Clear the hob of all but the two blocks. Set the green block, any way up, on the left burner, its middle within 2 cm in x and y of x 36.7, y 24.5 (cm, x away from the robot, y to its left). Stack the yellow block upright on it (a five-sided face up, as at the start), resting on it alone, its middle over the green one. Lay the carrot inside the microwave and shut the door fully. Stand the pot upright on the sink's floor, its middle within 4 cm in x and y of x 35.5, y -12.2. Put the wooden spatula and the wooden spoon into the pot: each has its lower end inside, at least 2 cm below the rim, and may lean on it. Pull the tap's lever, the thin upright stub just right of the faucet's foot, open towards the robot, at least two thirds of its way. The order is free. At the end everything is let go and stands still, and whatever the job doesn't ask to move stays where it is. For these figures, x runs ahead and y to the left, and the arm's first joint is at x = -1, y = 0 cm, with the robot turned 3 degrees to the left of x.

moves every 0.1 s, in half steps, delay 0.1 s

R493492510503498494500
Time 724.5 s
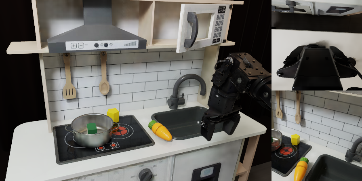C522 R545568359498599511409502459050

R487490521504498490500
R473478538510494479500
R464468549512490469500
R444456566516482459500
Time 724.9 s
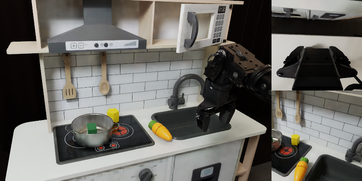C522 R543562363506598520410514458050

R434446579520482452500
R423444584522478448500
R423446587522478445500
R422446588522478442500
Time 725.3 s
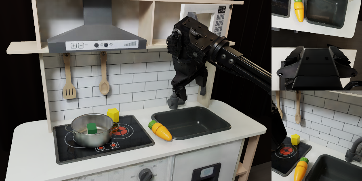C522 R532548379532585541425549455050

R423448587522482445500
R437454587520486449500
R451460590520488455500
R484468583513492468500
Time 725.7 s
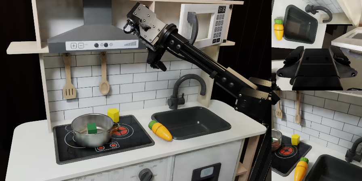C522 R520533395551561561453579460050

R506474578507494476500
R532482567504500487500
R542494557499500496500
R535500541
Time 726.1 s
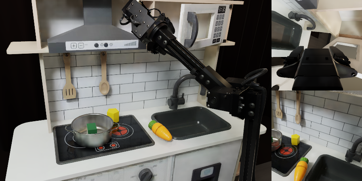C522 R522526407555549567466587464050

R527504530
R508510517
R500514508497502497500
R496514507
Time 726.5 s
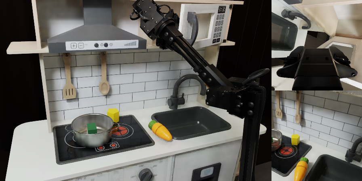C522 R526524410556549567466587465050

R497512508
R499512507
R499512507
R499512507
R497512508
R497514508
R499514507
R499512507
R497512508
R497514508
R497514508
R499512507
R499512507
R499512507
R497514508
R497514508
R499510507
R499508507
R499510507
R497510506
R497508506
R499510507
R499510507
R500508506
R507508501499502501500
R514508497
R523510489499498501500
R531508483500496503500
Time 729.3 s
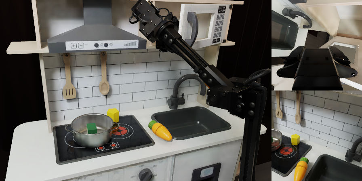C522 R527526410557549566468587463050

R541506473500492503500
R548504466499490501500
R551502461499490501500
R551500461500488503500
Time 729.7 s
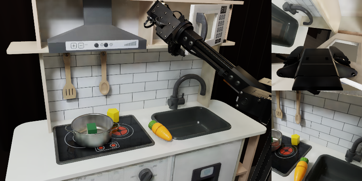C522 R534527404553549569470587461050

R544502468499488501500
R541504473499490501500
R530506482499492501500
R521506487
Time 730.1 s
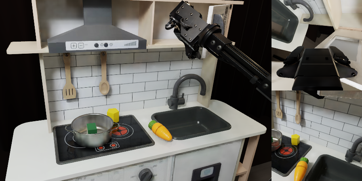C522 R542527398547549573474587458050

R509504497
R500504503
R496504504
R499506504
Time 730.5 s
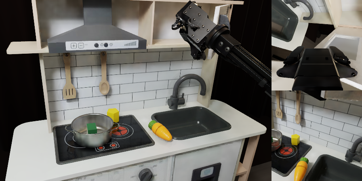C522 R544527397546549574474587458050

R499508504
R499508504
R499506504
R499506504
R499508504
R499506504
R499506504
R499506504
R499506504
R499506504
R500506503
R500506503
R499506501
R497506503
R500506503
R500506503
R497506503
R497506503
R500506503
R500504503
R497504503
R497506503
R500506503
R487516498499502499500
R473524496
R458546491496498513500
R451564487496498524500
R453592493488496542500
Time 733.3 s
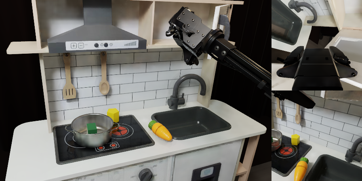C522 R538532396543552574468585459050

R458614500483496554500
R472622505483498565500
R482622510480498571500
R489620511480500571500
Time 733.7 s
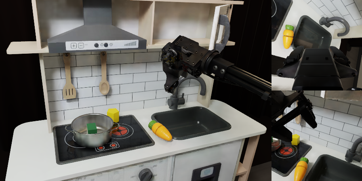C522 R528555396512573568441560446050

R490616513481502566500
R494606511483502554500
R499600510483504545500
R501570507487504530500
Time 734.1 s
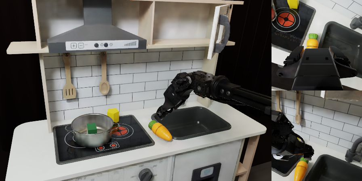C522 R523576398474577559425522438050

R506548506489506517500
R500516503496502510500
R500502500
hold
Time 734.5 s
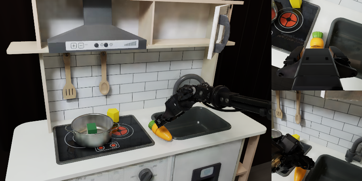C522 R523582399466576555423510437050

R501504499
R501506499
R501504499
R501504499
R501506499
R501506499
R501506499
R501504501
R501504501
R500504500
R501504499
R501504499
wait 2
R497514503
R494526506499500499500
R490540513
R490554515
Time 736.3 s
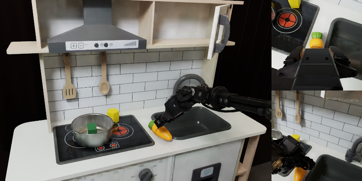C522 R522584400466576556422511438050

R487556513
R489554508
R491538506
R494526503
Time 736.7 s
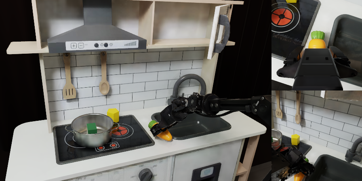C522 R520593403466576556422510438050

R500508503497500500460
R503496503500500500460
R503496503500500500463
R500500500499500501464
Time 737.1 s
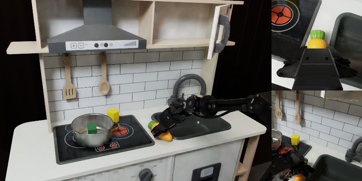C522 R520595404466576555422511438036

R500500500499500501464
hold
hold
hold
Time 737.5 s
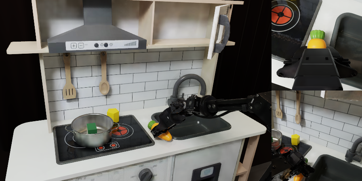C522 R520595404466576555423510438036

R501486499
R504470499501502499490
R506452500506506500490
R504440499507508501490
R506426503511518503490
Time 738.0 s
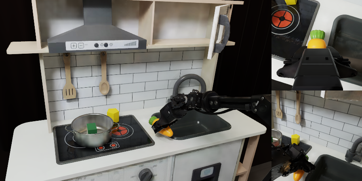C522 R521589404467576555420509440036

R508420509514528503490
R508418514518534504490
R508420520521540504490
R510424524521546504490
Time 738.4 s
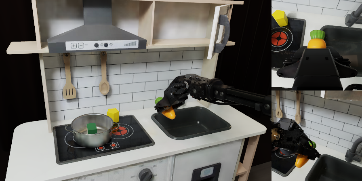C522 R524574406479570569408509463036

R507424527520546503490
R505414528521550504490
R507404530525556506490
R507396527524552502490
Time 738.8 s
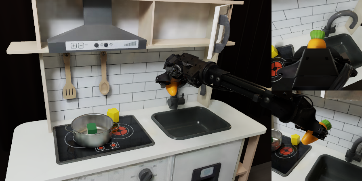C522 R527555411506557582400506503036

R504386524523546500490
R507390524520536497490
R508396526516528493490
R522418543516524490490
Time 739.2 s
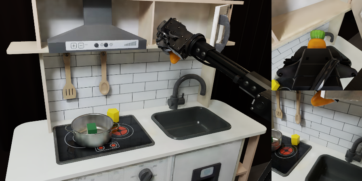C522 R531531415531545584406501535036

R532442561517522489490
R543474581517520489490
R546494595520516489490
R542504597517510489490
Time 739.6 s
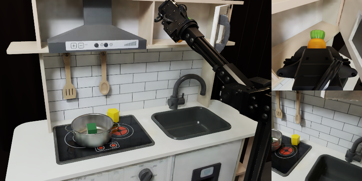C522 R536520426544533584412500547036

R539508594511510489490
R529512581506506492490
R519520574
R511520559
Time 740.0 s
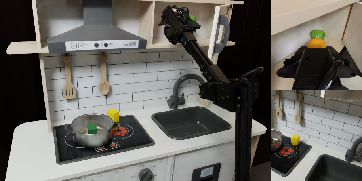C522 R543520442550524583414501551036

R510518550500498500490
R504516533
R503514520501500501490
R499504504
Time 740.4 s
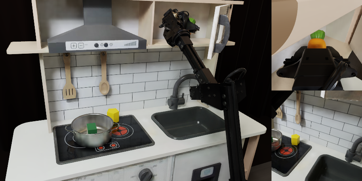C522 R544523450550524583414502551036

R494498497
R494498497503500500514
R494500500503500500514
R497502503500500500512
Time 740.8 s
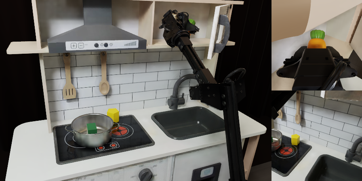C522 R544523450550525583414501552042

hold
hold
hold
hold
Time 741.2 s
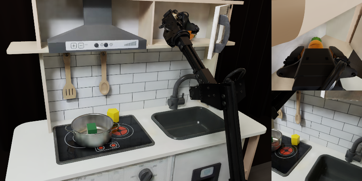C522 R544523450550524583415500552049

hold
hold
hold
hold
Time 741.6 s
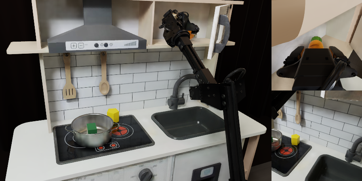C522 R544523450550524583414500552049

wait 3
R497496489
R495494480
R486490460
R482480445
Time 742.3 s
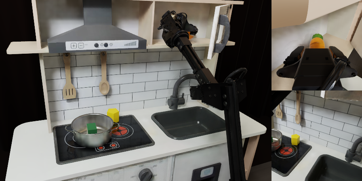C522 R543524449550525583414502551049

R472480418499498501500
R467484398494498506500
R463486379491494508500
R466492371491492508500
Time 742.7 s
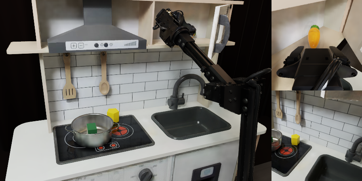C522 R537523433548530582413503550049

R477496363493490510460
R488496360491486511460
R508492360491484508464
R521492362493482507483
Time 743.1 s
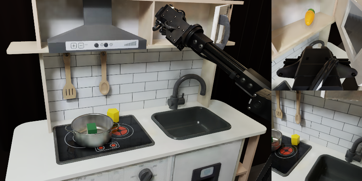C522 R533524407541539583410503543009

R539494374493478507500
R550494389491472508500
R566492413494470508500
R573488437497468508500
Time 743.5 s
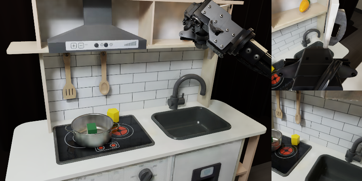C522 R541523385526545585404504528000

R570484465501478507500
R567478485506488509500
R558486516501498507500
R553488540500504506500
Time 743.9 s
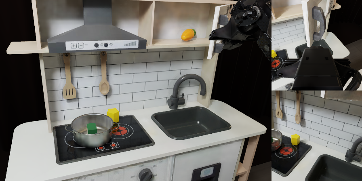C522 R551521378508547588400503507000

R553482554503508503500
R552480564506510503500
R541488550503510503500
R524498530497506503500
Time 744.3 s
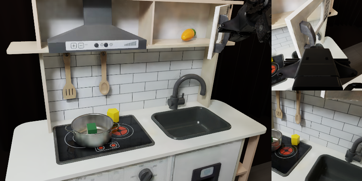C522 R557518386508545589400503508000

R508500511
R503506500
R500506497
hold
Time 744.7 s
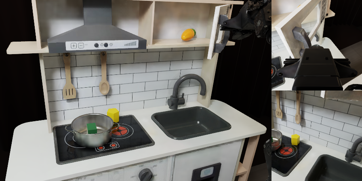C522 R559518388509546588400503509000

hold
hold
hold
hold
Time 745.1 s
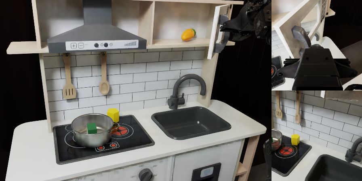C522 R559518389509547588400502509000

hold
hold
R487500510
R473500518
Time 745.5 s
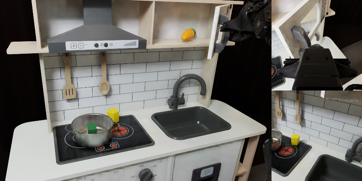C522 R559518389509546588400501509000

R445500532499492499500
R419498543499484499500
R406502556499478499500
R403506561499478499500
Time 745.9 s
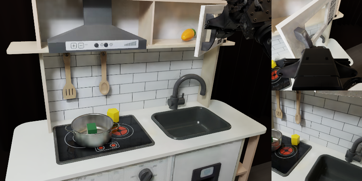C522 R549518394505546589400500505000

R410506566499478499500
R413506571497476497500
R423506576497478497500
R431510579497480500500
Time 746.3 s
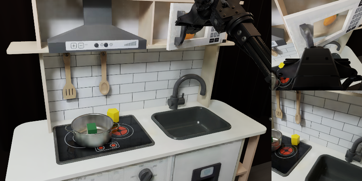C522 R533517407493546589400501491000

R451510570497486500500
R466510562497490500500
R481508541
R490508524
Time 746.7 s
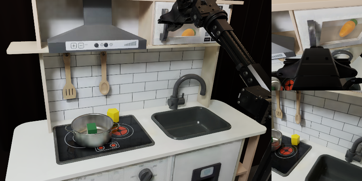C522 R524517418484546587402501481000

R501512496
R510518476501502499500
R510520470
R510508470
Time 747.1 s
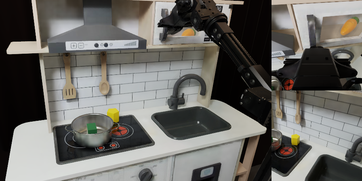C522 R524521418483547587402501480000

R506498483503500500500
R501498496500500500500
hold
hold
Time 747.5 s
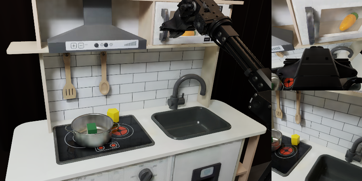C522 R525522416483547587402501481000

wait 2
R507506501501496493540
R513514504504490487540
R521536516507482476539
R531550523507478468520
R541568530507474462507
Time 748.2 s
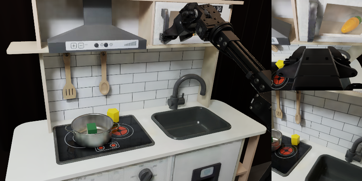C522 R527527418481547586406517470045

R544576536509470458500
R548578537507474459500
R545576537509474460500
R542572534507474462500
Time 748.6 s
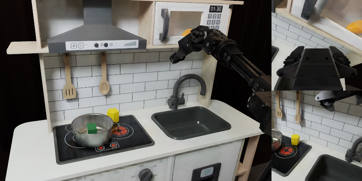C522 R534540424475546585426549453049

R542574534506476463500
R541572533507476465500
R539574531506476463500
R541570533506478463500
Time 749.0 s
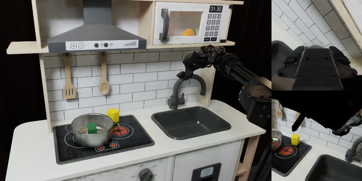C522 R540553431472547583456571445049

R541572533506476463500
R541574533506476463500
R541578533506476463500
R536576540507478465500
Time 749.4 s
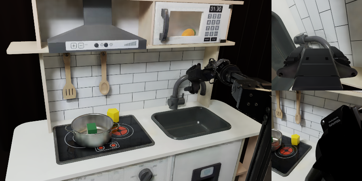C522 R547566437469550581492584446049

R532572547507478468500
R512562550506484477500
R497554551504488484500
R491540540501494493500
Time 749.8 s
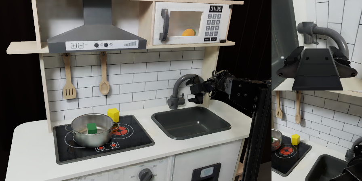C522 R551579446469552580518586452049

R488528528
R494514511
R503504500497500500500
R506500497
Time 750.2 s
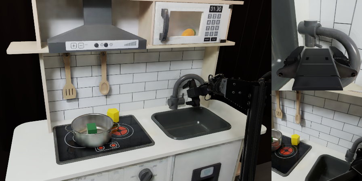C522 R550583450468552579520585452049

hold
hold
hold
R496506507
R491514514
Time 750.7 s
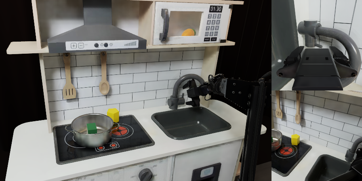C522 R550583450469552579520585452049

R490520524
R488526531497500500500
R489528523490500496500
R491528511483500494500
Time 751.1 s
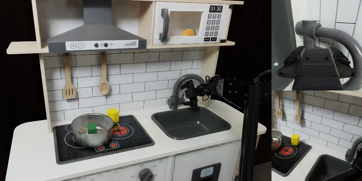C522 R549586454469554578520584450049

R494518497483498494500
R497512489482498493500
R506510477483500494500
R514510469486500494500
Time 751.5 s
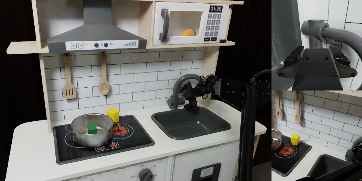C522 R550589454473564572523577441049

R514512466484500496500
R512518466483500494500
R510518473487500496500
R510522476487500498500
